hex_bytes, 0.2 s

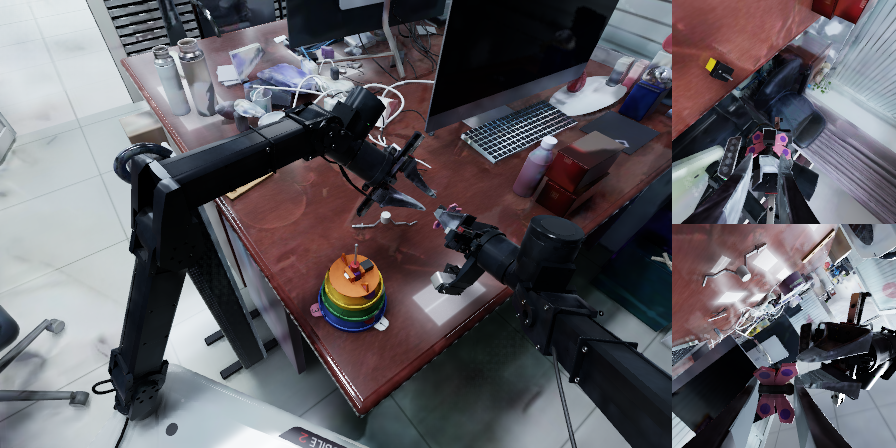R 194 457 412, -46 22 86, -76 -60 -25, 31. L 154 438 439, 84 49 -24, 54 -79 28, 26. Camera 654, 0 75 66, 100 0 0

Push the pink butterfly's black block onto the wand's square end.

7FB8057FC800800800FF67FC8097F37FF7F1814B63
